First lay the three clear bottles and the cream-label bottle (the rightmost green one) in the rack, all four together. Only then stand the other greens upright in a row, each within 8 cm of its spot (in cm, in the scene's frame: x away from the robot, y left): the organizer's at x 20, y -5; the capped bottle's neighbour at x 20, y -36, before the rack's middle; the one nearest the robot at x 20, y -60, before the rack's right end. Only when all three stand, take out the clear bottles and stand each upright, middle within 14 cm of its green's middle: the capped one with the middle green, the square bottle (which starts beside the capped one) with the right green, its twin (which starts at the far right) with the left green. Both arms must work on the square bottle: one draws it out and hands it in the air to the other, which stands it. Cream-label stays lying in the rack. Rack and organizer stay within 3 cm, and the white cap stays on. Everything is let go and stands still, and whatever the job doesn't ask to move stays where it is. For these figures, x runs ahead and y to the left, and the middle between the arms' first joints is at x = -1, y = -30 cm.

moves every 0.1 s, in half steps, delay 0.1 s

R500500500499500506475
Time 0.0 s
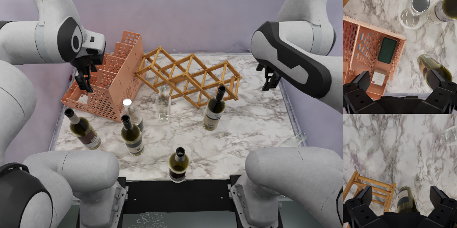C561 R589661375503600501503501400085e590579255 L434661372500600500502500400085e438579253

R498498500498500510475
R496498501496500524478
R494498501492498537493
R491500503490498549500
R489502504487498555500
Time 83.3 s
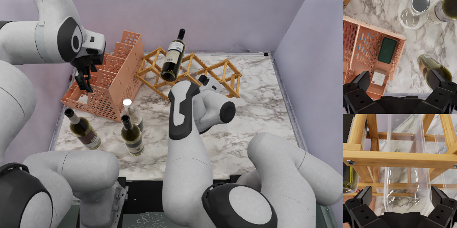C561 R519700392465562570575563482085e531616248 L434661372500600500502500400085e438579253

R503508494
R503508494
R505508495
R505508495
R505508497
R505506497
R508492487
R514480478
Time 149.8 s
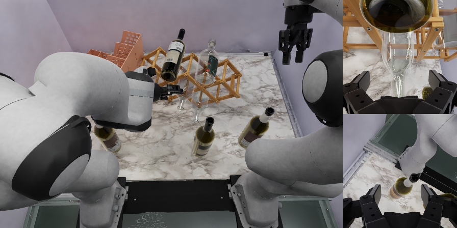C561 R604634372506576435414471459060e587571301 L510692381570561536569429486085e451572282

L504516515509496485500
L507518515506498491500
L509516516505500493500
L510514514
L508510512
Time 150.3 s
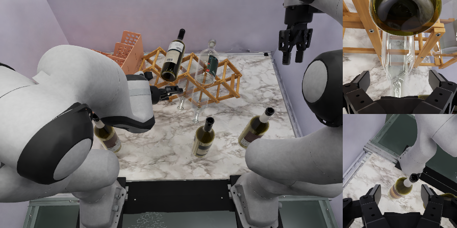C561 R604634372506576435414471459060e587571301 L511694382573554542563424486085e451572286

L508506512
L508504512
L508502512
L507504509
L505504507
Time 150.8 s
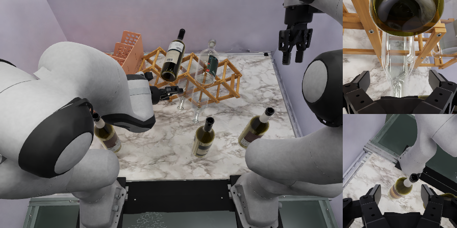C561 R604634372506576435414471459060e587571301 L511694383574553542563424485085e450572288

L504504503
hold
hold
hold
hold
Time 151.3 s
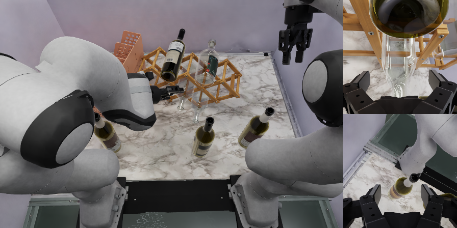C561 R604634372506576435414471459060e587571301 L512695384574552542562423485085e450572291

hold
L498498500
L496498499
L496498499
L498498500
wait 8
L505502505
L513508508
L528520517500498502500
L536528524
L534532524
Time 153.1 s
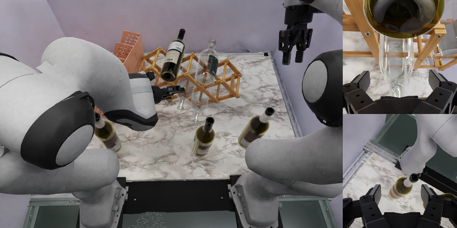C561 R604634372506576435414471459060e587571301 L513695384574552543563424484085e450572291

L534538526
L530542527
L528542525
L527540523
L523536520
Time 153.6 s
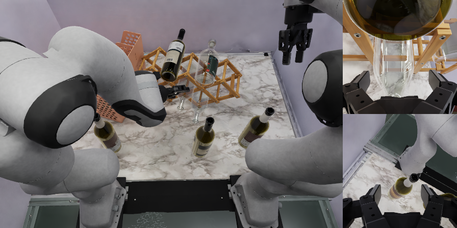C561 R604634372506576435414471459060e587571301 L518697387574552544563424484085e450572299

L521532518
L519530518
L519530518
L518528515
L512526512
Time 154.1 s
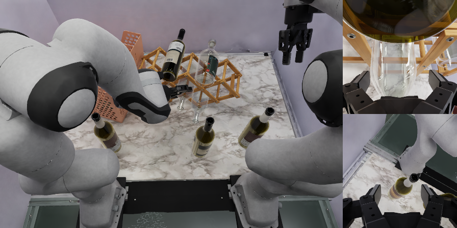C561 R604634372506576435414471459060e587571301 L521699389574552543563424484085e449573306

L509524510
L507524507
L505522507
L505520507
L505520507
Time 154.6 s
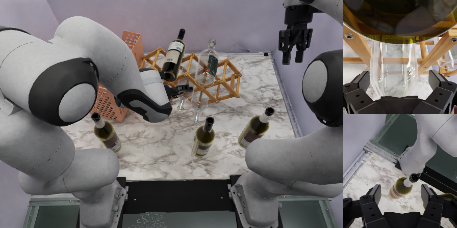C561 R604634372506576435414471459060e587571301 L522700389574552543563424484085e449574308

L505516505
L501510504
L499504504
L496498501
L496496501
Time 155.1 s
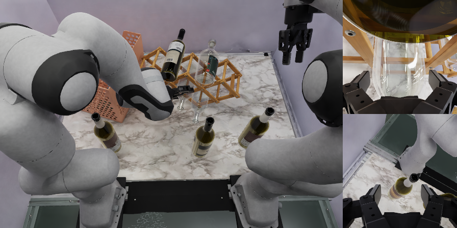C561 R604634372506576435414471459060e587571301 L523703390574553542563424486085e448575313

L496494499
L496494497
L498494498
L498494498
L498494498
L498494498
L498494498
L499494496
L499496496
L499498494
L499500494
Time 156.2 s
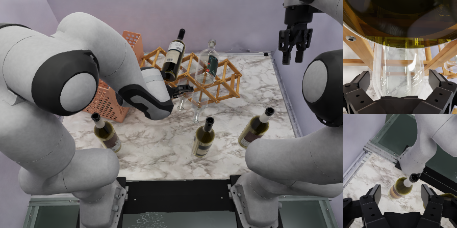C561 R604634372506576435414471459060e587571301 L523702391574553543563424485085e448575312

L499502494
L501502494
L503500496
L503500496
L504498499
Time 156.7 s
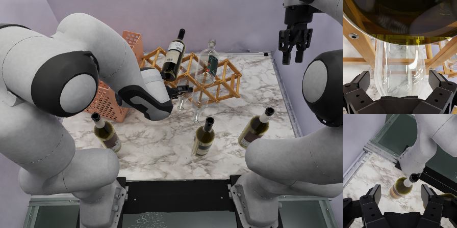C561 R604634372506576435414471459060e587571301 L522703390573553542563424485085e448575312

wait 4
L500500500500500500460
L500500500500500500460
L500500500500500500460
L500500500500500500460
L502500500500500500460
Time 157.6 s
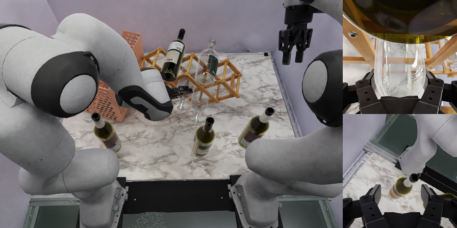C561 R604634372506576435414471459060e587571301 L522703390573553542563424485061e448575312

L502498500500500500460
L502498500500500500460
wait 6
L502492500
L502484500
L502476502
